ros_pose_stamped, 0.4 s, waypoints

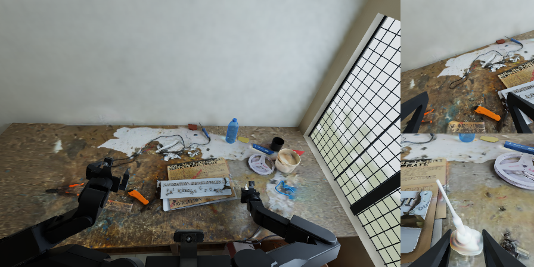R 464 -325 61, 86 5 -51, 5 -100 -1, 38. L 342 305 456, 94 1 -35, -11 -95 -30, 99. Camera -93 -7 1095, 70 -4 -71, -1 -100 4
right_pose: {position: {x: 0.4639, y: -0.3252, z: 0.0608}, orientation: {x: -0.868, y: -0.020, z: -0.496, w: 0.016}}
right_gripper: {position: 0.0381}
left_pose: {position: {x: 0.3422, y: 0.3049, z: 0.4564}, orientation: {x: -0.813, y: 0.130, z: -0.560, w: 0.094}}
left_gripper: {position: 0.0991}

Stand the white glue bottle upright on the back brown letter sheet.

right_pose: {position: {x: 0.4654, y: -0.3200, z: 0.0899}, orientation: {x: -0.873, y: -0.016, z: -0.488, w: 0.009}}
right_gripper: {position: 0.0336}
left_pose: {position: {x: 0.3422, y: 0.3049, z: 0.4563}, orientation: {x: -0.812, y: 0.131, z: -0.560, w: 0.095}}
